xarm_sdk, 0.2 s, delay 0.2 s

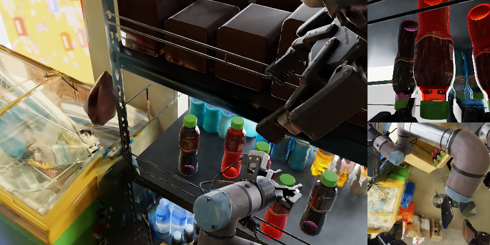R 255 -17 739, 49 34 -80, -61 79 -4, 88. L 433 -390 220, 5 -93 -36, 100 4 3, 59. Camera 65 233 965, 61 -47 -63, -61 -79 0
right.set_servo_cartesian([255.3, -17.1, 739.1, -177.4, 36.6, -141.0])
right.set_gripper_position(850)
left.set_servo_cartesian([433.1, -390.3, 219.8, 174.8, 68.9, 87.3])
left.set_gripper_position(577)

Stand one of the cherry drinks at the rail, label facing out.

left.set_servo_cartesian([434.1, -388.6, 223.6, 175.0, 69.8, 104.7])
left.set_gripper_position(575)
